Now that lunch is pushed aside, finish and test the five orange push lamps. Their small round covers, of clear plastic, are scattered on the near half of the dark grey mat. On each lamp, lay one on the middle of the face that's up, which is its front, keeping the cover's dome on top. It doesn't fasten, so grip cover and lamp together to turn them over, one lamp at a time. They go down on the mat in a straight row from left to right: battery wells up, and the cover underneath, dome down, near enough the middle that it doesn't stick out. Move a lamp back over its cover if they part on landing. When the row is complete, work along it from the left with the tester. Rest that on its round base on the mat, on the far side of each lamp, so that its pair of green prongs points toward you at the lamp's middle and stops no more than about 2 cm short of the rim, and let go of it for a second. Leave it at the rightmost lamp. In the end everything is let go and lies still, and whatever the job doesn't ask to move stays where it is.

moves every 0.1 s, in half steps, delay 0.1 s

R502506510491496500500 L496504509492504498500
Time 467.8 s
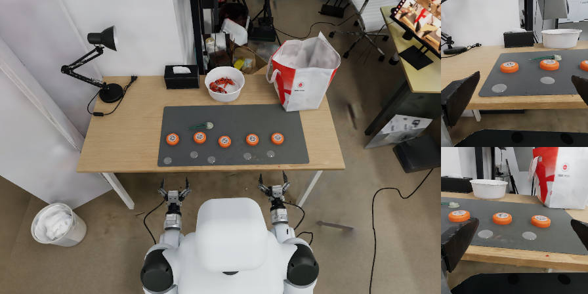C560 R558787388495502600600493505102e567789223 L446790383496504600600508504101e449787217

R504510520484492501500 L491508518485508499500
R508506533479488498492e595520552 L481502529479514501492e396520542
R510512543470484496492e617522574 L477506538471518499492e371522561
R508510546470482494488 L474502543471520504488
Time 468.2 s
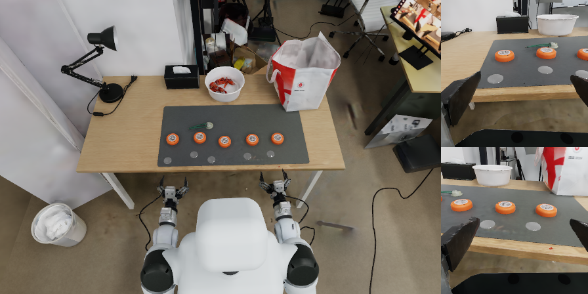C560 R558791392488517598599495513098e577792230 L444794386504520598600505495098e439790223

R510506547471484495492 L476498544471520504492
R513508546470484494490e587516612 L471502544470518505490
R515510550470484494493e694438630 L469504545470516505493e302438607
R517512551470484489491 L469506545470516505490e240352614
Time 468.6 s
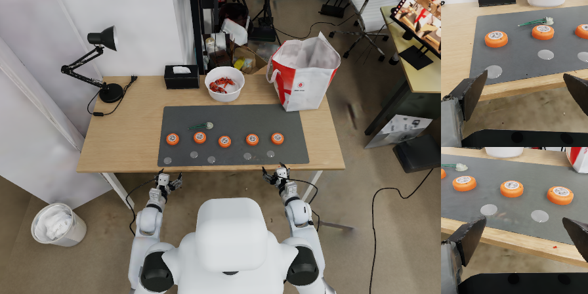C560 R559794401477540589597498526086e598792251 L440796394517541589598503480085e415790241

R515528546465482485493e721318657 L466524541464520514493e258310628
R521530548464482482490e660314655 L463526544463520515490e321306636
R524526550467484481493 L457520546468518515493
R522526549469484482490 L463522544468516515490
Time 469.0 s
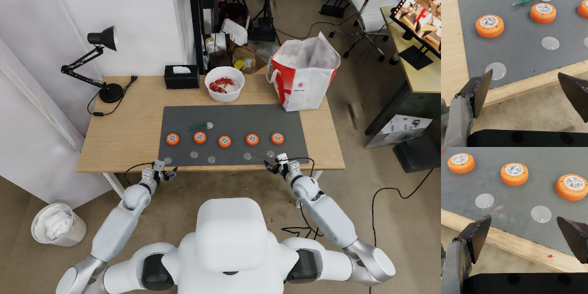C560 R560799410470561573592500539075e635763280 L437800402527562574594501465075e376760265

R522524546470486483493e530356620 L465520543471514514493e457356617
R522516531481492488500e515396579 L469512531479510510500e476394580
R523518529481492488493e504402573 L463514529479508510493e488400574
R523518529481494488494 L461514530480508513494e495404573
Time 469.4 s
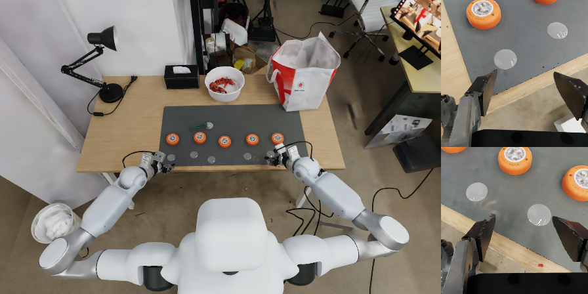C560 R562803417469576557588500548066e640738302 L434804407529575559590500456065e368738284

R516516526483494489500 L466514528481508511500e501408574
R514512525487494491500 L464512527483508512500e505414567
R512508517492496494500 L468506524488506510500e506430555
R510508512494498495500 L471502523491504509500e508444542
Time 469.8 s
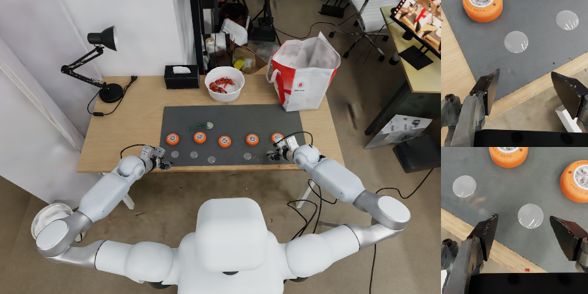C560 R564806421471582549586500552062e638725312 L431807411529582549587499451061e368726294

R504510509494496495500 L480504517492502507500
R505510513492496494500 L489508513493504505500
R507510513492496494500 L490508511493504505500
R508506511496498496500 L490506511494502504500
